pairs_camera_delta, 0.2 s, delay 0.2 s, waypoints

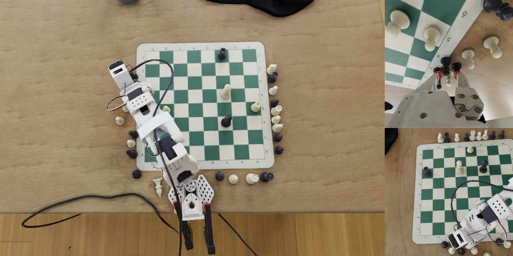R -152 -86 707, -22 -17 96, -87 48 -12, 23. Camera 715, 1 -21 -98

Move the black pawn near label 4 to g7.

position x=+0 y=+0 z=+3 rotation rx=-0.7 ry=+0.4 rz=-0.1 grip=+1
